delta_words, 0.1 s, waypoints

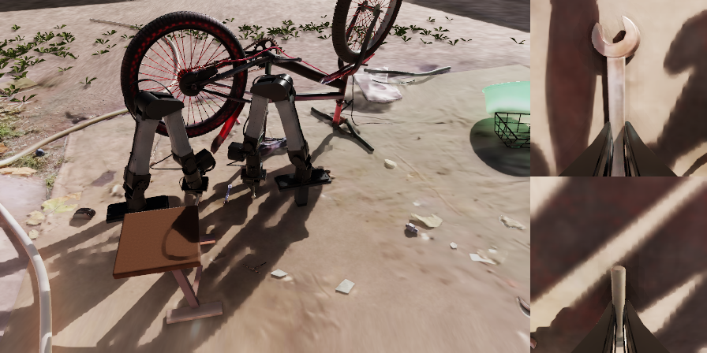R -49 930 1142, 0 100 -1, 100 0 -7, 9. L -282 935 1122, 1 94 35, 100 0 -5, 13. Camera 951, 0 60 80, 100 0 0

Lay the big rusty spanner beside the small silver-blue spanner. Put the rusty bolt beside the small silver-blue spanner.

R left 1 up 1 near 1 cw 1 open 44 L left 1 up 1 tipaway 0 open 40
